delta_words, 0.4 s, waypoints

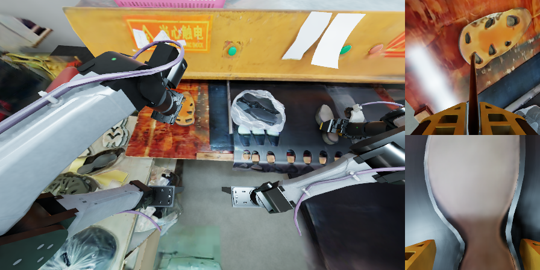R 641 516 253, -3 90 44, 96 15 -24, 72. L -108 353 246, -2 92 40, 41 -36 84, 7. Camera 704, 0 92 40, 100 0 0

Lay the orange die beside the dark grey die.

R left 10 up 70 tipaway 1 tipright 2 open 6 L left 120 away 20 tipaway 3 cw 11 tipleft 8 close 7
